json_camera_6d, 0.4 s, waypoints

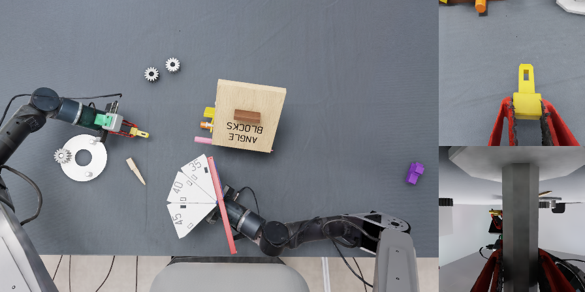R -56 119 908, -81 -44 39, -51 85 -9, 24. L -249 -43 959, 78 27 56, -26 96 -11, 21. Camera 995, -1 -11 -99
{"right": {"position": [-0.056, 0.119, 0.908], "rotation": [0.293, 0.273, 0.916, -0.512, 0.854, -0.091], "gripper": 0.024}, "left": {"position": [-0.249, -0.043, 0.959], "rotation": [0.566, 0.058, -0.822, -0.257, 0.960, -0.109], "gripper": 0.021}}

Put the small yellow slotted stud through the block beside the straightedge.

{"right": {"position": [-0.055, 0.120, 0.910], "rotation": [0.299, 0.279, 0.913, -0.517, 0.851, -0.091], "gripper": 0.000}, "left": {"position": [-0.212, -0.045, 0.920], "rotation": [0.464, 0.443, -0.767, -0.533, 0.831, 0.157], "gripper": 0.000}}
